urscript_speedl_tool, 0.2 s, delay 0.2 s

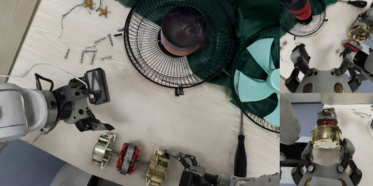R 50 878 -56, -92 26 29, 30 0 95, 92. L -78 786 104, 72 67 18, 24 0 -97, 112. Camera 926, 0 99 16, 100 0 0

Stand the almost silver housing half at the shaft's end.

speedl(in_tool([0.000, 0.001, 0.030, 0.00, 0.00, 0.00]), a=5) # right
rq_move(145) # right
speedl(in_tool([0.000, 0.000, 0.000, 0.00, 0.00, 0.00]), a=5) # left
rq_move(16) # left
